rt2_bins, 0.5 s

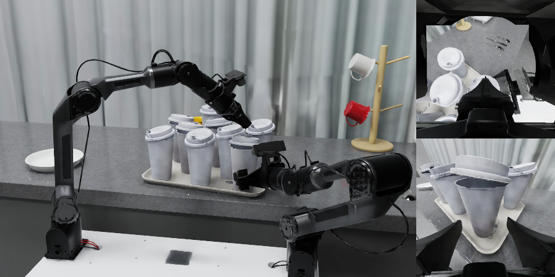R 199 -162 65, 80 54 -25, 56 -83 1, 92. L 226 -135 206, 35 -66 -66, -88 -47 0, 0. Camera -910 -228 513, 94 16 -30, 17 -99 0

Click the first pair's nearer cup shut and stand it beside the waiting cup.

0 141 140 123 131 126 131 20 128 128 114 135 132 128 255
